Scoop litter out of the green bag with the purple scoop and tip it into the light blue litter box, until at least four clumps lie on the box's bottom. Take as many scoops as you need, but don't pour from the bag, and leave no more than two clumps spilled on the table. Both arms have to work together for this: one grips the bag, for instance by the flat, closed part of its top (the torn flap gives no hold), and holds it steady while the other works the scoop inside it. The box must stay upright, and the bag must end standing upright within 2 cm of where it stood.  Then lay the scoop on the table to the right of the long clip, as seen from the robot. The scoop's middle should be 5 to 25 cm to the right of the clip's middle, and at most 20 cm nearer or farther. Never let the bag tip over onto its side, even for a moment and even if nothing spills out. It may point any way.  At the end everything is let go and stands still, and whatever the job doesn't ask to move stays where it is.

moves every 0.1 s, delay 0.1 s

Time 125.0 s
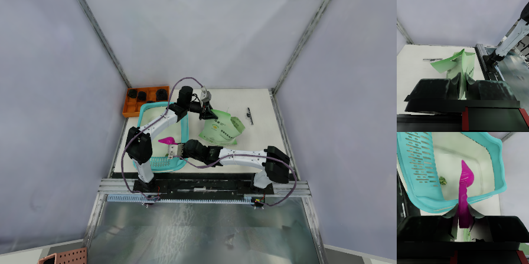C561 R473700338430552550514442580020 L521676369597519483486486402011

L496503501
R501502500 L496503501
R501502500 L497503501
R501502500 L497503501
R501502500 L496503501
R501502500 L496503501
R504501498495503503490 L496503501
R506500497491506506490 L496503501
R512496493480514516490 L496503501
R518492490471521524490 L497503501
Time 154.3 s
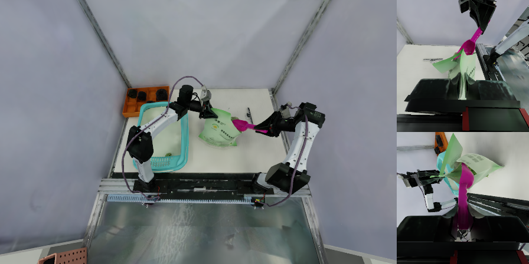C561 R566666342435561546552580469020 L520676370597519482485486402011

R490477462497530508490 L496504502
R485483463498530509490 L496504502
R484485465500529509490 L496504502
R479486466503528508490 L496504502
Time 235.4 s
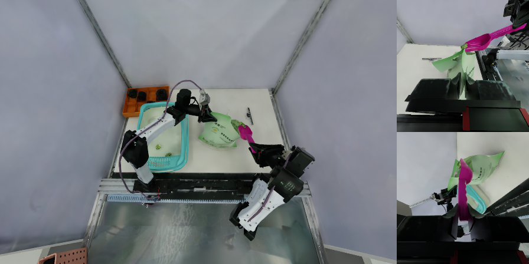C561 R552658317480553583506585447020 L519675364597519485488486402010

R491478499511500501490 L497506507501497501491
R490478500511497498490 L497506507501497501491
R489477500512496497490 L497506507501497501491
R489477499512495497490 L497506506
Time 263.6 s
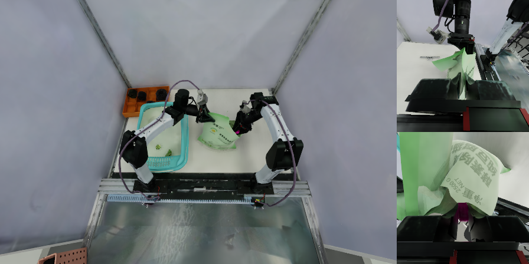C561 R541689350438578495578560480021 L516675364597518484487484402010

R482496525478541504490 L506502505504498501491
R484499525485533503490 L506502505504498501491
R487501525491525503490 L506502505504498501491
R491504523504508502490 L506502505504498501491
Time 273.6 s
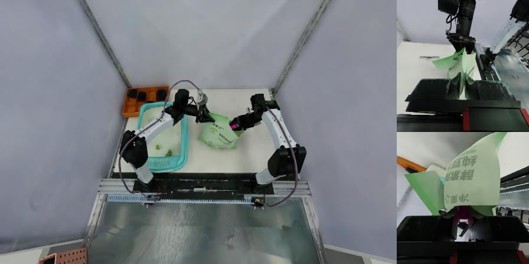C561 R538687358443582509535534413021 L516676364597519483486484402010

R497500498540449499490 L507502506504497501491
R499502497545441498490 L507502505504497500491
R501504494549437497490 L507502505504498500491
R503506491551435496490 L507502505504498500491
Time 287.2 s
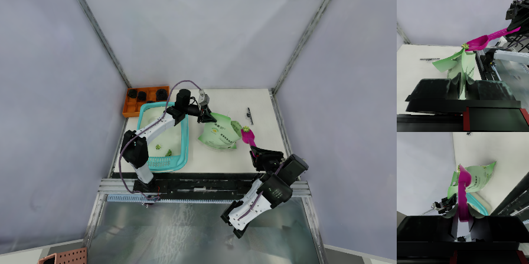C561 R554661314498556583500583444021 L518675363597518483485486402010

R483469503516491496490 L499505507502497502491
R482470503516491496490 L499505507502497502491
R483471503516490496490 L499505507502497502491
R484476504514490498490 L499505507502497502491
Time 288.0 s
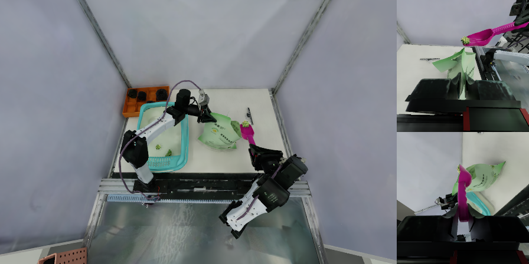C561 R551655314497547588504588453021 L518675363597518483485485402010

R496495502503496500490 L499505507502497502491
R498499501 L499505507502497502491
L499505507502497502491
R501503499 L499505507502497502491
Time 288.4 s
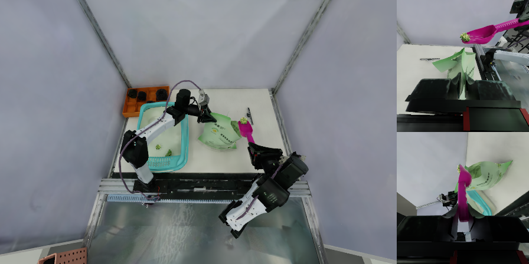C561 R549653315494542590507590458021 L518675363597518483485485402010

R501503500 L499505507502497502491
R502503500 L499505507502497502491
R501503500 L499505507502497502491
R502503500 L499505507502497502491
R501503500 L499505507502497502491
R501503500 L499505507502497502491
R501503500 L499505507502497502491
R501503499499499500490 L499505507502497502491
R500503498500498500490 L499505507502497502491
R497503495502493499490 L499505506502497502491
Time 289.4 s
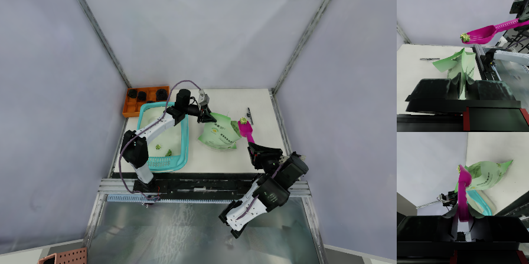C561 R550653315493543590506590458021 L518675363597518483485485402010

R494501493504490498490 L499505507502497502491
R492499492508484497490 L499505507502497502491
R491497492511481497490 L499505507502497502491
R491496493512477499490 L499505507502497502491
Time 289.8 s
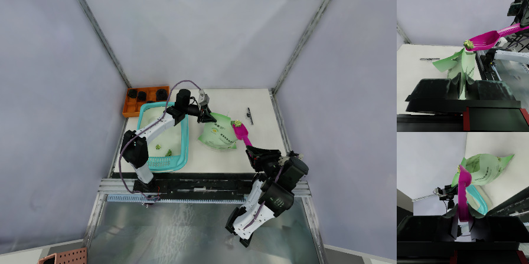C561 R547656312480542589513591460021 L518675363597518483485485402010

R490493495513476501490 L499505506502497502491
R490491501512475503490 L499505507502497502491
R489491506511475505490 L499505507502497502491
R485491512509476506490 L499505506502497501491
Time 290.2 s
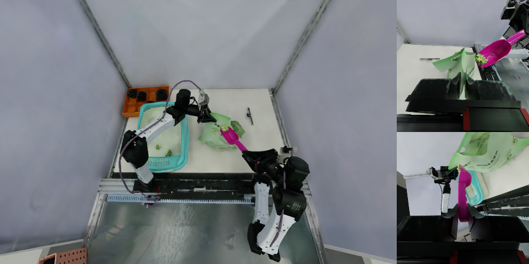C561 R543659308452536580523593472021 L518675363597518483485485402010

R482490516507478508490 L499505506502497502491
R476490521505481508490 L499505507502497502491
R469492524503481507490 L499505506502497502491
R456497523501479505490 L499505506502497501491
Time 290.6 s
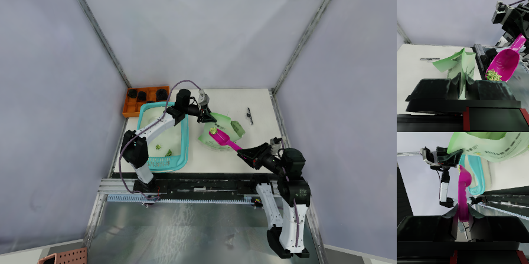C561 R538661310430531564525595480021 L518675363597518483485485402010

R453498530501487503490 L499505506502497502491
R449500538503496501490 L499505506502497502491
R445502539505500499490 L499505506502497501491
R441504536507504497490 L499505506502497502491
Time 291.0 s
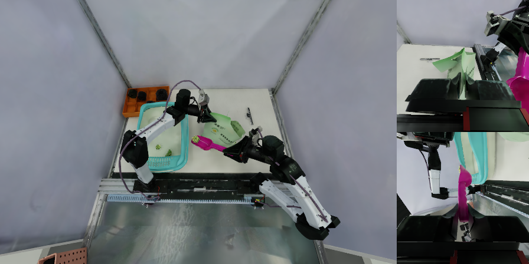C561 R523666314417537542532593482021 L518675363597518483485485402010

R440505535509507496490 L499505506502497502491
R442506534511510495490 L499505506502497502491
R443506534512512495490 L499505506502497502491
R445506532514512494490 L499505506502497502491
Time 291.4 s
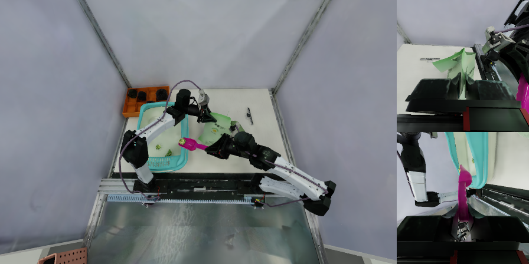C561 R503676320421547539545588486021 L518675363597518483485485402010

R446502530516512494490 L499505506502497501491
R447496529522510493490 L499505506502497502491
R446495529526509492490 L499505506502497502491
R448501528531506488490 L499505506502497502491
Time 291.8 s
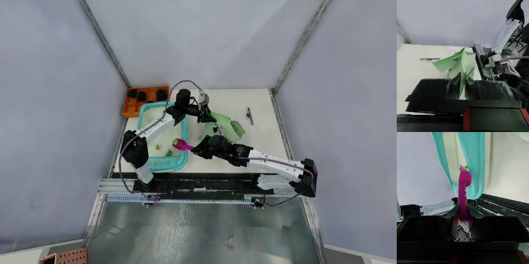C561 R487688325431556546560580492021 L518675363597518483485485402010

R450507527534504484490 L499505506502497501491
R457511526539500479490 L499505506502497501491
R462512526543498475490 L499505506502497502491
R477506522548493471490 L499505506502497502491
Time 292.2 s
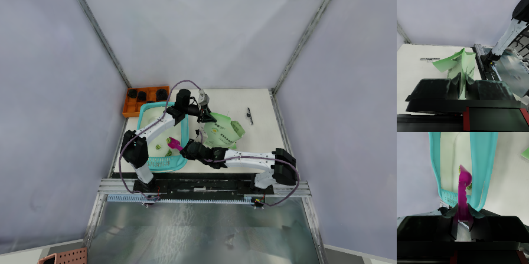C561 R472700328442557558577563514021 L518675363597518483485485402010

R487498519551489469490 L499505506502497502491
R499484514552483468490 L499505506502497502491
R506477511551480466490 L499505506502497502491
R512480509548477461490 L499505506502497502491
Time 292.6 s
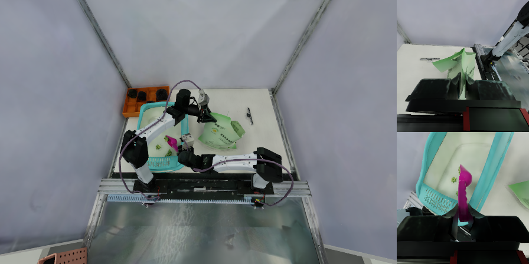C561 R468706330447547571585522548021 L518675363597518483485485402010

R512480508545474458490 L499505506502497502491
R509477508540474460490 L499505506502497502491
R507476507536474463490 L499505506502497501491
R504476504527478472490 L499505506502497502491
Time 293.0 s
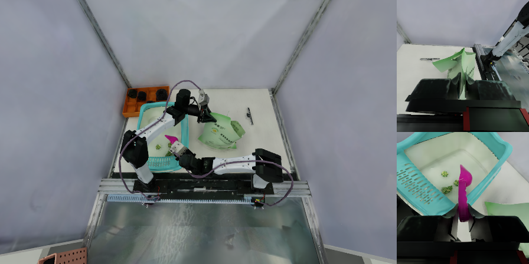C561 R472706332447543573566467568021 L518675363597518483485485402010

R502477502520483480490 L499505506502497502491
R502479501513489489490 L499505506502497502491
R502481501508494495490 L499505506502497502491
R501482501505497500490 L499505506502497502491
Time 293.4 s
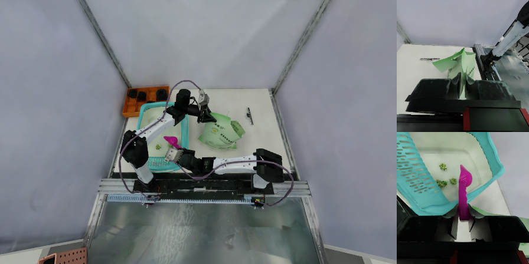C561 R473705333444543571543442569021 L518675363597518483485485402010

R502482501503499502490 L499505506502497502491
R502482501502500503490 L499505506502497502491
R502482501501501504490 L499505506502497502491
R501483501501501504490 L499505506502497501491
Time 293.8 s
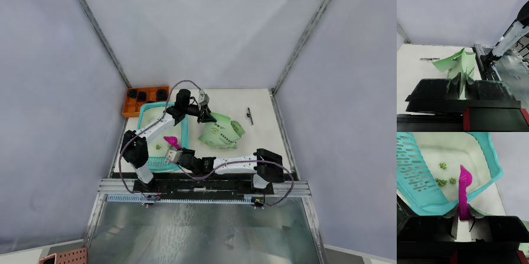C561 R473704333443543570540440569021 L518675363597518483486485402010

R500489501501501503490 L499505506502497501491
R499495501 L499505506502497502491
R499499501 L499505506502497502491
R499499501 L499505506502497502491
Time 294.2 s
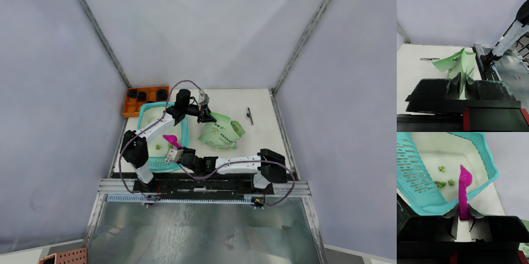C561 R473701333442541571542440569020 L518675363597518483486485402010

L499505506502497502491
L499505506502497502491
L499505506502497502491
L499505506502497501491
R498499500 L499505506502497501491
L499505506502497502491
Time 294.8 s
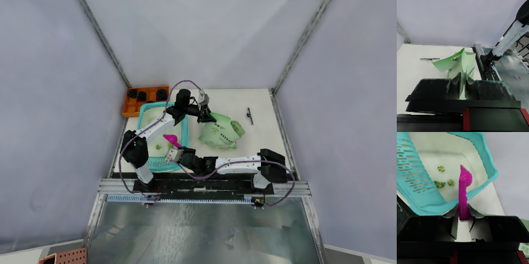C561 R474700334443540571542440568020 L518675363597518483486485402010

L499505506502497502491
R499502500 L499505506502497502491
R499502500 L499505506502497502491
R499502500 L499505506502497502491
R504495496500499499490 L499505506502497502491
R508487493500498498490 L499505506502497502491
R522468484500495496490 L499505506502497502491
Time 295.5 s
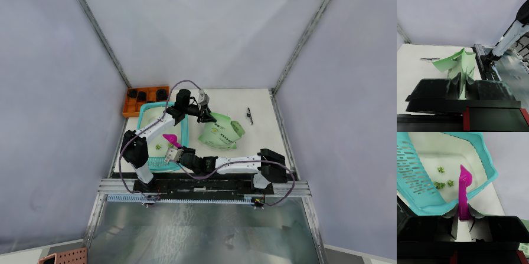C561 R473700333442540571542440568020 L518675363597518483486485402010

R537448478500493495490 L499505506502497502491
R552431474501491496490 L499505506502497502491
R560426472501489495490 L499505506502497502491
R567439474501488493490 L499505506502497502491
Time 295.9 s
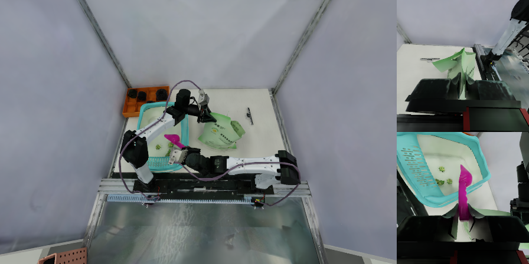C561 R482684327439540568538439569020 L518675363597518483486485402010

R570455475501488489490 L499505506502497502491
R573467479501488489490 L499505506502497502491
R574469482501488492490 L499505506502497502491
R573468487500491500490 L499505506502497502491
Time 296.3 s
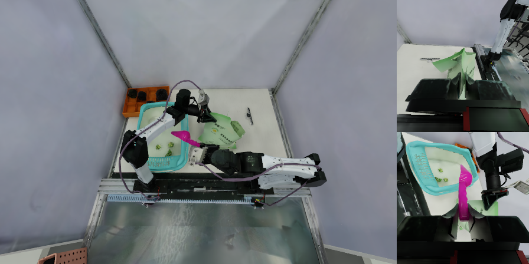C561 R501662321432537563532438571020 L518675363597518483486485402010

R571465491499493507490 L499505506502497502491
R561463497498497516490 L499505506502497502491
R551462502497500522490 L499505506502497501491
R538461510497505526490 L499505506502497502491
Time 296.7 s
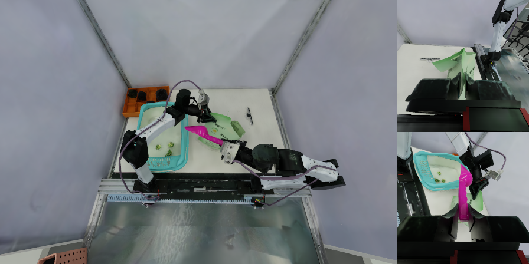C561 R523647318424525560538442572020 L518675363597518483486485402010

R528458514498508529490 L499505506502497502491
R518455519500510531490 L499505506502497502491
R515450522502511532490 L499505506502497502491
R518459530506515530490 L499505506502497502491
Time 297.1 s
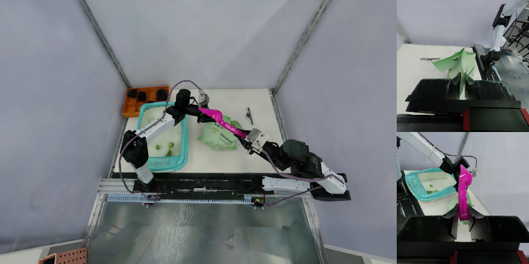C561 R536635324430505571562454564020 L518675363597518483486485402010

R519470535508517526490 L499505506502497502491
R520490542509519519490 L499505506502497502491
R521502546509519513490 L499505506502497502491
R521514548507517508490 L499505506502497501491
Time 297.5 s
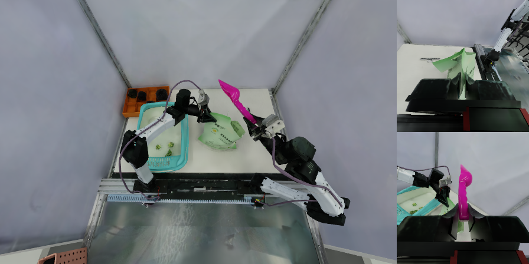C561 R546628337454485587585466540020 L518675363597518483486485402010

R521521548505515506490 L499505506502497501491
R521527548503512504490 L499505506502497502491
R520532549500509503490 L499505506502497502491
R521540550497507503490 L499505506502497502491
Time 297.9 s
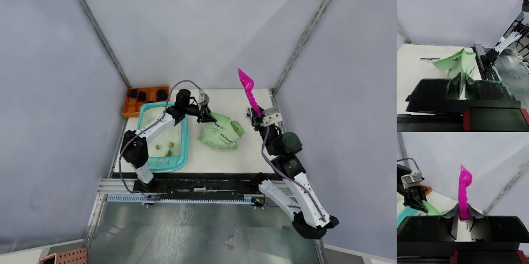C561 R557635352478481596594468515020 L518675363597518483486485402010

R522545549494506503490 L499505506502497502491
R523549546493503505490 L499505506502497502491
R526549543493502506490 L499505506502497502491
R529551541492502507490 L499505506502497502491
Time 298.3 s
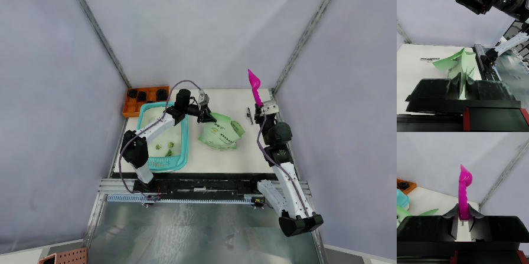C561 R568649367492489599595470504020 L518675363597518483486485402010

R529552538492501508490 L499505506502497502491
R529553536492500510490 L499505506502497502491
R530556534491499511490 L499505506502497502491
R532554531492499512490 L499505506502497502491
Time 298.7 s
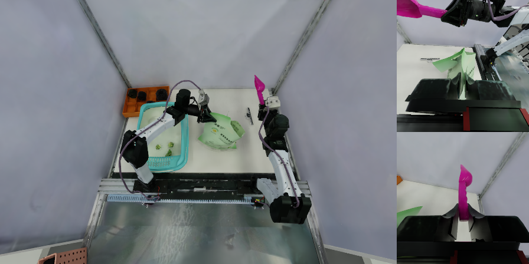C561 R581667379501502600597477499020 L518675363597518483486485402010

R532555530493499513490 L499505506502497502491
R532558527493499514490 L499505506502497502491
R532559525493499514490 L499505506502497502491
R533558523494499515490 L499505506502497502491
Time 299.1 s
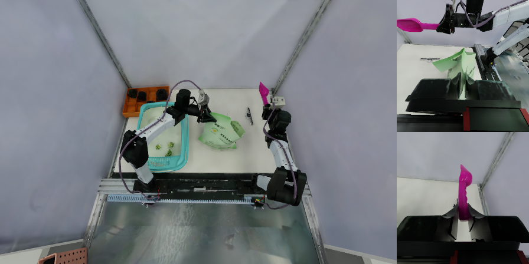C561 R594685389506515599599488496020 L518675363597518483486485402010

R534555522495500515490 L499505506502497501491
R532550520497500514490 L501503504503498502491
R531543519499499513490 L502502501503498502491
R523533516502498510490 L506499495505499503491
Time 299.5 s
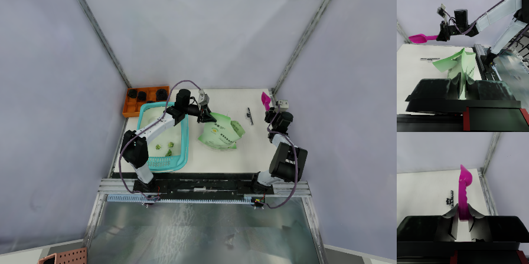C561 R606707394508528596600502491020 L518675363597518483486485402010

R517527513505498507490 L509495489507500504491
R505523507506497504490 L515490486510500505491
R498521504507496502490 L520487485512500506491
R495520500507496501490 L522485487512500507491
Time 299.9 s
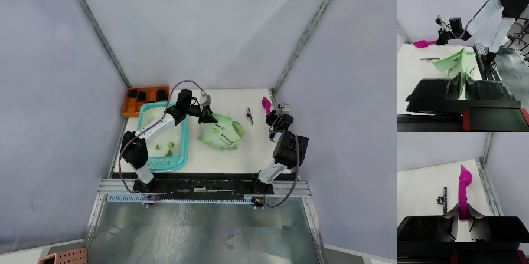C561 R612720398508530595599508490020 L520674361596521484486488402010

R493524496505497501490 L522483490512501507491
R493526495504497501490 L515477496510500505491
R494525495503497501490 L507471500509501502491
R496524495503498501490 L501467502508500499491
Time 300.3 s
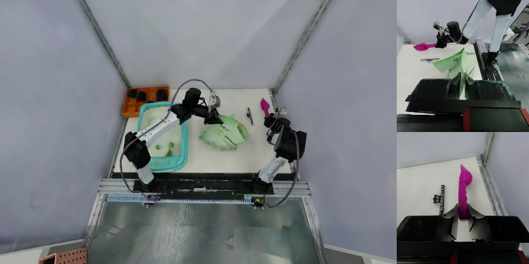C561 R612727399507528596599507490020 L526671358594530485486492401010

R496523494503498501490 L498461503508501497491
R496523494503497502490 L499458502509501495491
R496524493502498502490 L500456501510502493491
R495525491500498503490 L500456500511502491491
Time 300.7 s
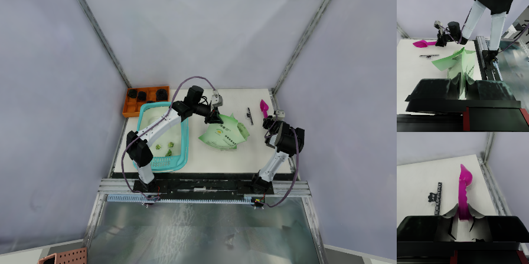C561 R612733400507524597599506491020 L526672358592536485488489401010

R493526490499498503490 L501456500512503490491
R494523489498498504490 L502455500512503489491
R494521488497498504490 L502455500512503489491
R494518488496498504490 L503455501512503488491
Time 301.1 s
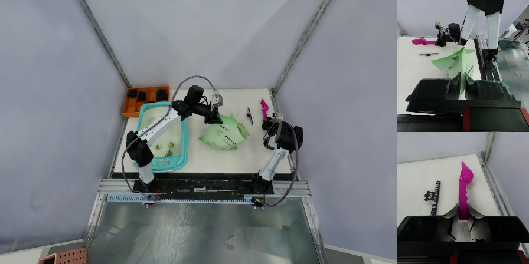C561 R612737401507521597599505491020 L526672358591538485489488401010

R493517488496498505490 L503455501512503488491
R493517488495498505490 L502456501512503488491
R494517488495498505490 L502457501511503488491
R493516488495498505490 L502458501511502488491
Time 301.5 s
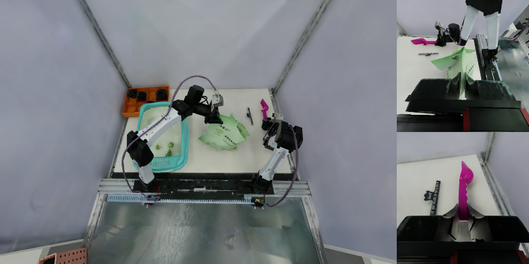C561 R612737401507521598600505491020 L526671358591539485489488401010

R493516488495498505490 L503460502511502488491
R493516488495498505490 L502465501511502489491
R495514490495498504490 L502469501510502490491
R496512493496499503490 L501472500508502491491
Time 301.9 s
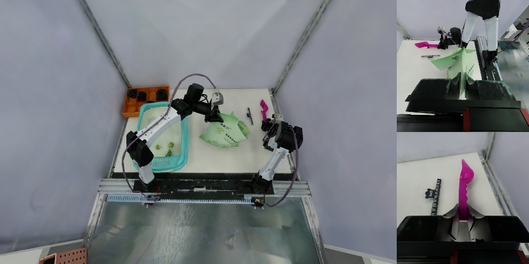C561 R611739399506522597599507492020 L526668358592537486488491401010

R497509496497499502490 L500475499507502492491
R498508497497499501490 L500478498506502493491
R498507498 L500482498505502495491
R499505499 L501490500504501497491
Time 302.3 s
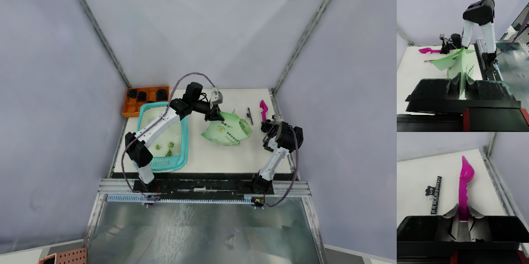C561 R611740398505523597599508493020 L527663358594532485486496401010

R499504499 L501498503
R499503499 L502505504
R499502500 L501508505
L501508505
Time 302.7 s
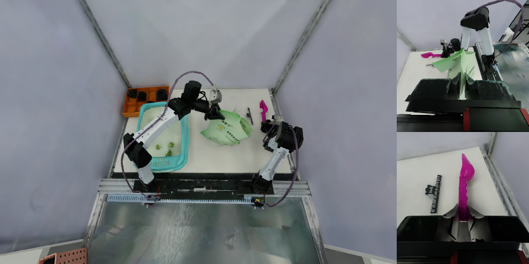C561 R611741398505525597599509493020 L527660357594529484484499401010

L501508505
L501508504
L501508504
L501508505
L501508505
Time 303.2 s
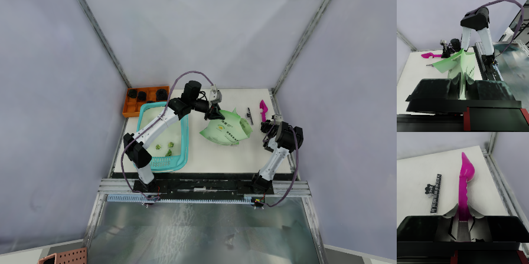C561 R611741398504525597599509493020 L527660357594529484484499401009

L501508504
L501507504
L501507503
L501507502
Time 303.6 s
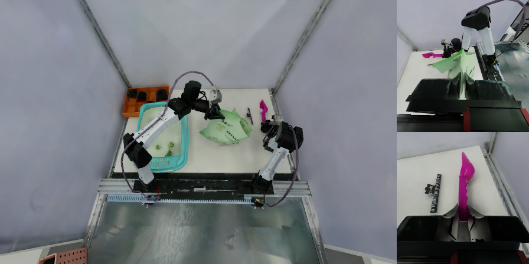C561 R611741398504525597599509493020 L527660357594529485485500401009

L501506501
L501506501
L500506501
L501506501
R501499500500501500525 L500506501
R501499500500501500525 L499506502
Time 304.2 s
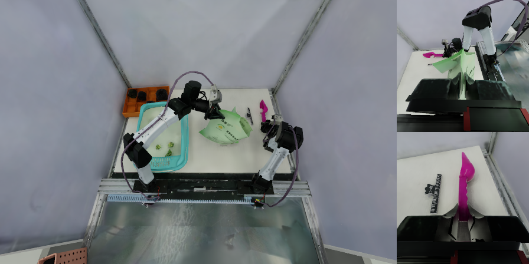C561 R611741398504525597599509493020 L527660358595530486485500401009

R501499500500501500524 L495507504498502501491
R504500500 L492507506497504501491
R504500500 L487507509497506500491
R504501500 L482505511496508500491
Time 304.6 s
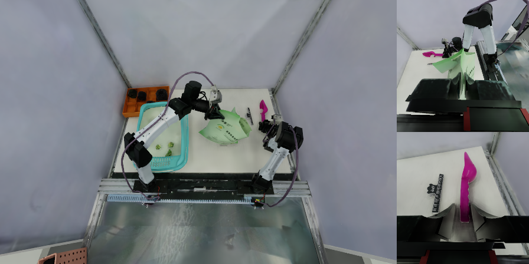C561 R610741398502525597599509496044 L526662359594530486485500401009

R504498499 L478501510496510500491
R504496499 L476495507496512499491
R504489498 L476493502496514497491
R503483497 L476494497495515496491
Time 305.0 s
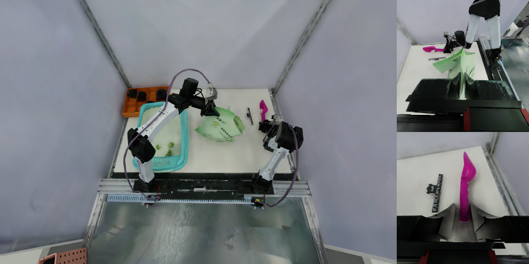C561 R610741398503525597599509494044 L521667368593533484484498401009

R502474497 L478498492493515497491
R499465497503499499500 L480501488491515497491
R499455498505498498500 L484500483490514498491
R499445499508498497500 L485498480489514497491
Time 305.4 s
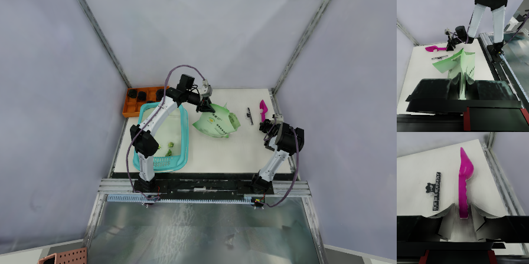C561 R610740395505532594599512491044 L516669374592534480478501402009

R500439498509498497500 L488492477488512496491
R500439496509498497500 L490490475488511495491
R500442496508498497500 L491490475487509496491
R498447496508497497500 L493490475487509496491
